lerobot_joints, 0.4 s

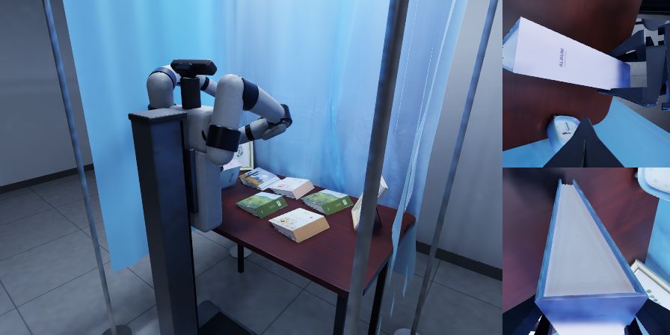R joints -70 -4 -106 -113 -35 56 -44, 265 216 125, 44 37 -81, 22 84 50, 49. L joints -98 36 -107 -72 41 27 -91, 365 228 215, -56 -11 -82, -80 -20 57, 0. Camera -636 -760 626, 72 60 -34, 64 -77 0
{"right_j1.pos": -70.0, "right_j2.pos": -3.7, "right_j3.pos": -106.1, "right_j4.pos": -113.4, "right_j5.pos": -34.5, "right_j6.pos": 56.4, "right_j7.pos": -44.1, "right_grip.pos": 55, "left_j1.pos": -98.1, "left_j2.pos": 35.6, "left_j3.pos": -106.8, "left_j4.pos": -71.9, "left_j5.pos": 40.5, "left_j6.pos": 27.2, "left_j7.pos": -91.0, "left_grip.pos": 0}

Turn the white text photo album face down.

{"right_j1.pos": -64.5, "right_j2.pos": 2.5, "right_j3.pos": -106.3, "right_j4.pos": -109.8, "right_j5.pos": -39.2, "right_j6.pos": 44.2, "right_j7.pos": -29.0, "right_grip.pos": 39, "left_j1.pos": -100.5, "left_j2.pos": 41.9, "left_j3.pos": -105.0, "left_j4.pos": -79.1, "left_j5.pos": 50.1, "left_j6.pos": 34.6, "left_j7.pos": -75.1, "left_grip.pos": 0}
